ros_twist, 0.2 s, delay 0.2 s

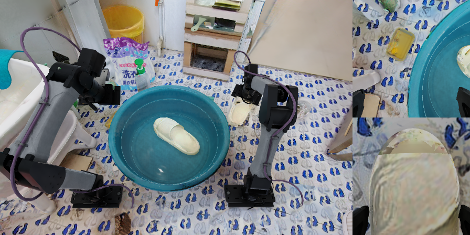R 488 -389 63, 37 -21 -90, -50 -87 0, 89. L 278 258 298, 44 2 -90, 2 -100 -1, 90. Camera -193 2 855, 57 -2 -82, -1 -100 1

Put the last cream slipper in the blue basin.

right_twist: {linear: {x: 0.001, y: -0.002, z: 0.000}, angular: {x: 0.00, y: 0.00, z: 0.00}}
right_gripper: {position: 0.089}
left_twist: {linear: {x: 0.000, y: 0.000, z: 0.000}, angular: {x: 0.00, y: 0.00, z: 0.00}}
left_gripper: {position: 0.090}
